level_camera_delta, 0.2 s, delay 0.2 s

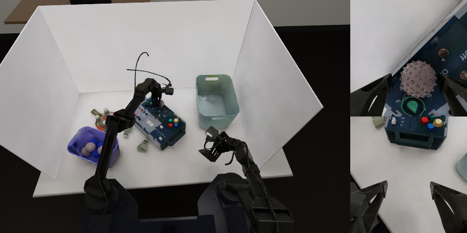R 148 854 392, -53 77 37, 57 0 82, 70. L -95 940 733, 19 98 9, -3 10 -99, 70. Camera 1054, 0 83 55, 100 0 0

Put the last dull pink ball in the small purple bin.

R500500500500500500501 L501511498498500501462
